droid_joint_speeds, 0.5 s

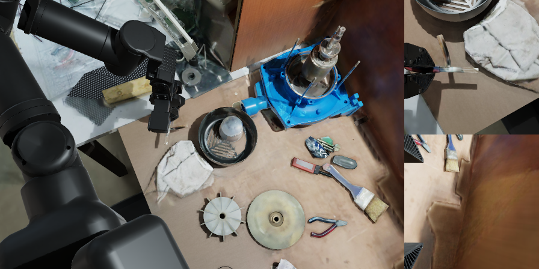R joints 3 -20 -19 -138 -3 77 37, 485 -321 183, 78 24 -58, 29 -96 -1, 108. L joints 100 82 66 -129 -15 3 -60, 217 356 49, -9 -12 -99, -87 49 2, 11. Camera 171 21 1064, 10 23 -97, 91 -41 0

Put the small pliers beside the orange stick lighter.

[0.00, 0.00, 0.00, 0.00, 0.00, 0.00, 0.00, 0.00, -0.15, -0.02, 0.17, -0.23, 0.21, 0.25, -0.27, 1.00]
